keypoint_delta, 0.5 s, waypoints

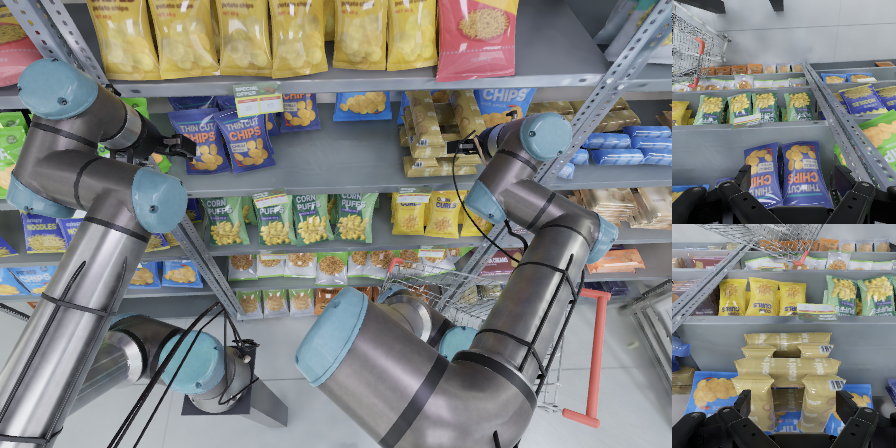R 332 649 626, -3 76 65, -100 0 -4, 88. L -343 569 521, 1 89 45, -100 1 1, 88. Camera 877, 1 85 53, 100 -1 0

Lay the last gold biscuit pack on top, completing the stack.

done
